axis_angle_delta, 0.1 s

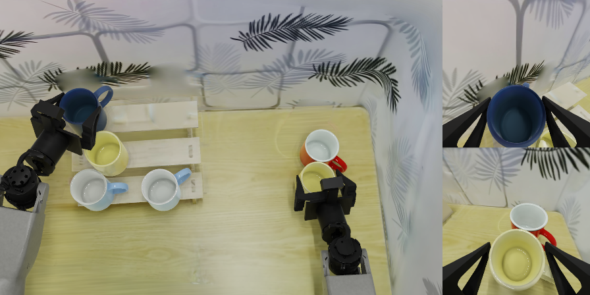R 494 -268 94, 90 8 -44, 9 -100 0, 89. L 638 241 259, 86 -41 -31, -43 -90 1, 81. Camera 252 -27 1292, 26 -2 -96, -5 -100 0

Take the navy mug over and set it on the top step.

right gripper: 8.8
left position: 0.0 0.0 0.0; gripper: 6.8
